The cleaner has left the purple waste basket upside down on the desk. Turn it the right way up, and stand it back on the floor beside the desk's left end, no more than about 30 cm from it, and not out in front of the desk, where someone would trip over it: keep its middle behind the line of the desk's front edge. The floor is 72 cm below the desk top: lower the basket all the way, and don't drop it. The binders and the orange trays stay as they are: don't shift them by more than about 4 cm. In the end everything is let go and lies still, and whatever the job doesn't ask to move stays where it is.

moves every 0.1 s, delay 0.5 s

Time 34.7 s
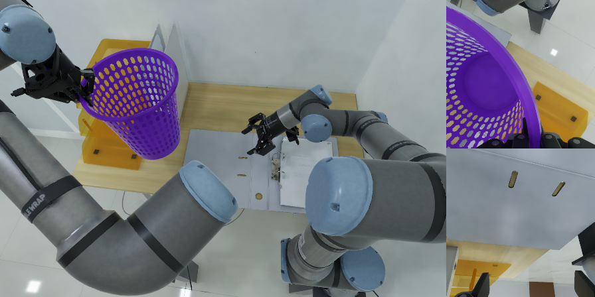C560 R501711375425565487517500402087 L398630361509600503408509461008

L498495496
L499498498
hold
hold
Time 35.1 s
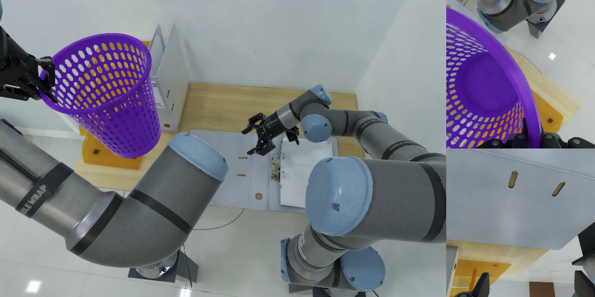C560 R501711375425565487517500402087 L390614350508600505414509449008

hold
L486501504500498500492
L449504512500491500492
L395512520500483500492
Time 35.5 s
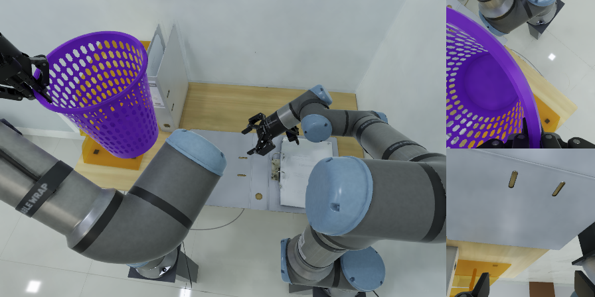C560 R501711375425565487517500402087 L390612349508600505416509447008

L402512518500484500492
L355524517500476500492
L386521511500481500492
L344536502501475500492
L378530498501480500492
L343547484501475500492
L380538484500480500492
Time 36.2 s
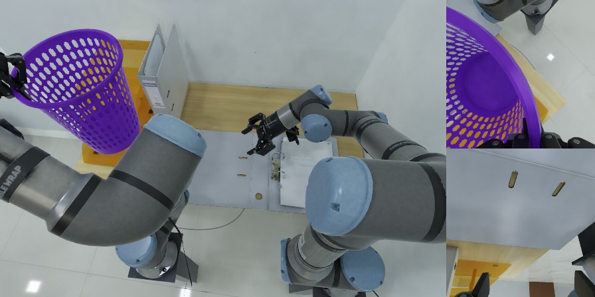C560 R501711375425565487517500402087 L372614353508600505421509439008

L357552470500477500492
L393541475500482500492
L387548466500481500492
L406543468500484500492
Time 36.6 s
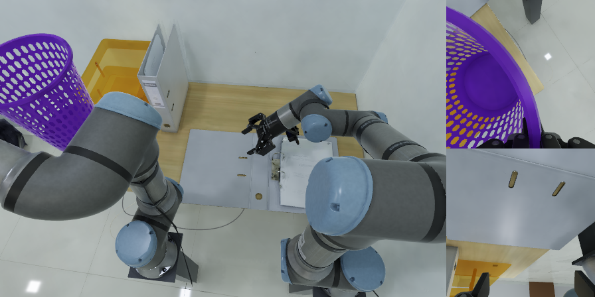C560 R501711375425565487517500402087 L339620354507600507434510426008

L430533475500488500492
L455522483500492500492
L475513490500496500492
L488506495
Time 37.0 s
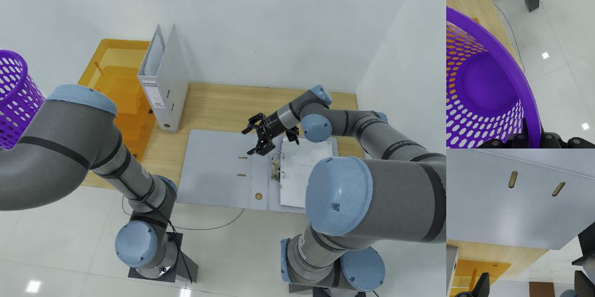C560 R501711375425565487517500402087 L308631349505600508448510415008

L494503498
L497501499
hold
hold
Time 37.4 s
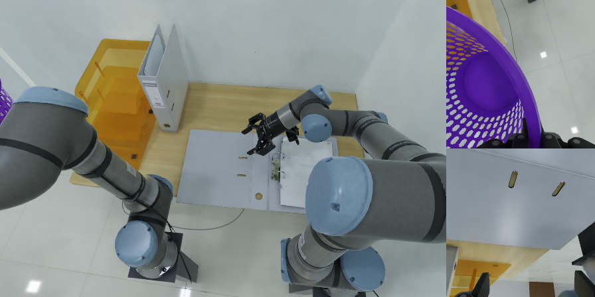C560 R501711375425565487517500402087 L290639343505600508457510410008

hold
hold
hold
hold
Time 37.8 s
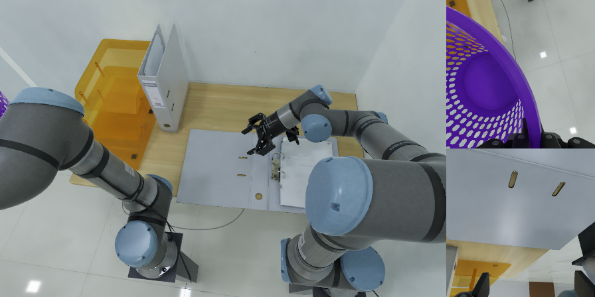C560 R501711375425565487517500402087 L288640342504600509458510410008

L496505501
L483517504
L463537508
L440563513
L418593519
L431580517
L420604521
L442580516
L430611520
L448587516
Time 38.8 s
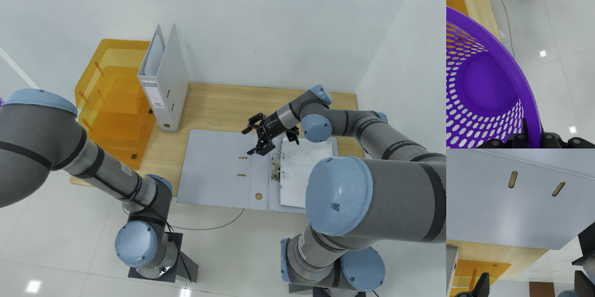C560 R501711375425565487517500402087 L279648343504600509459510409008

L436624521
L452598517
L443637522
L458608517
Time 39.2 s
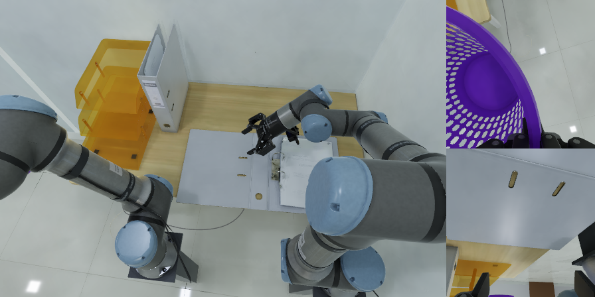C560 R501711375425565487517500402087 L261670347504600508459510409008

L454649521
L467617516
L468657520500501500492
L479622516
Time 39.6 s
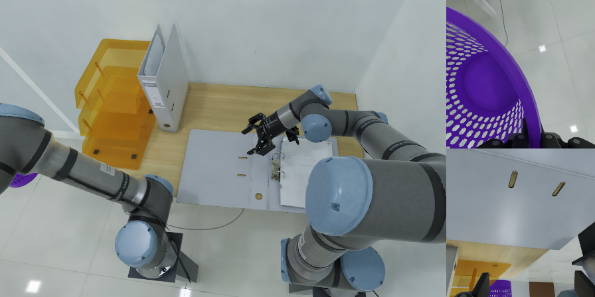C560 R501711375425565487517500402087 L247696351504600508459510409008

L483661518
L491625514
L499660515
L502623512
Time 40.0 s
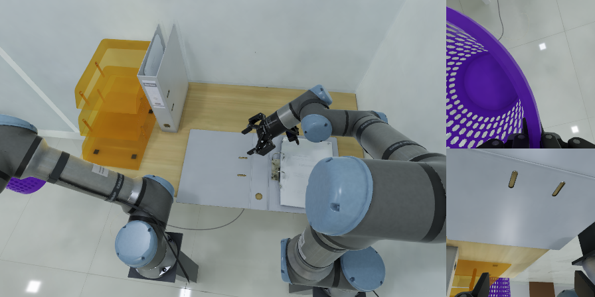C560 R501711375425565487517500402087 L236727356504600508459510409008

L513655512
L513619509
L525646509500501500492
L522611507
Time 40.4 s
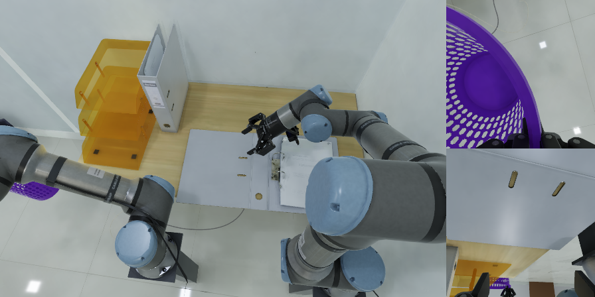C560 R501711375425565487517500402087 L231761359504600508458509410008

L534633506
L529601504
L540618503
L549624502
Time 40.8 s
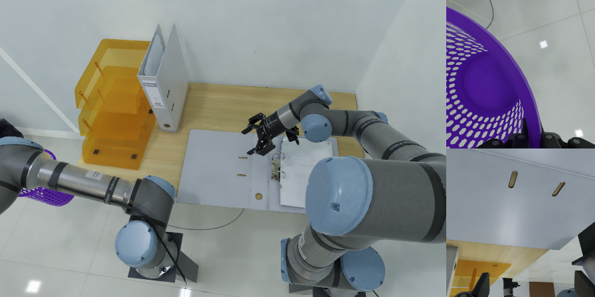C560 R501711375425565487517500402087 L232794362504600508458509410008

L541599502
L545597501
L542583500
L536567499
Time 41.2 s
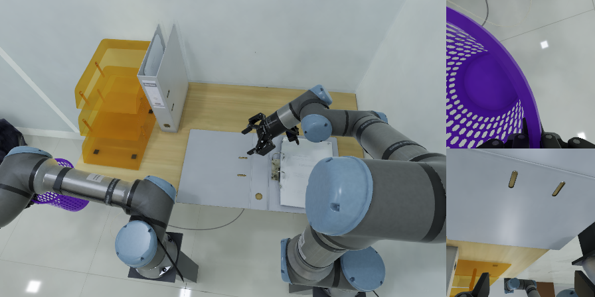C560 R501711375425565487517500402087 L238821363504600508457509410008

L526546500
L516528500
L509515500
L505507501
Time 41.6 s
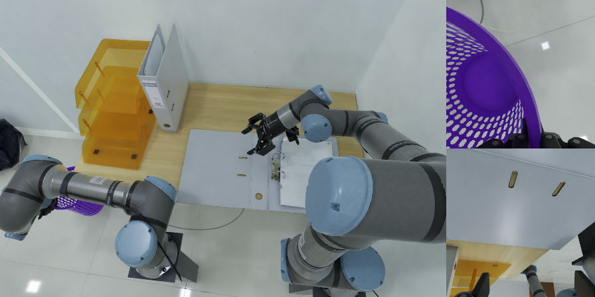C560 R501711375425565487517500402087 L249849364504600508457509410008

L503504501
L502502501
L502501501
hold
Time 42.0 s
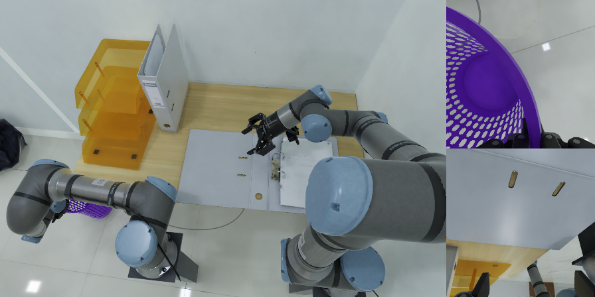C560 R501711375425565487517500402087 L255862363504600508457509410008

hold
hold
hold
hold
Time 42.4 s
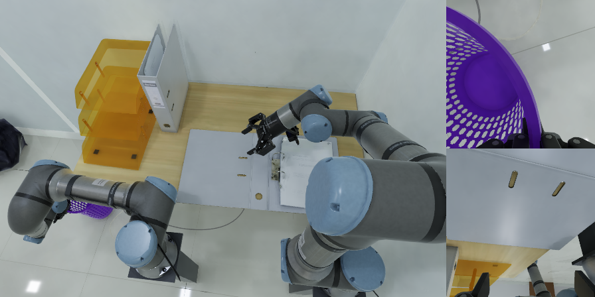C560 R501711375425565487517500402087 L256863363504600508457509410008

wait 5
L499506500
L499512500
L499512500
L500513500
L500511500
L500510500
L500509500
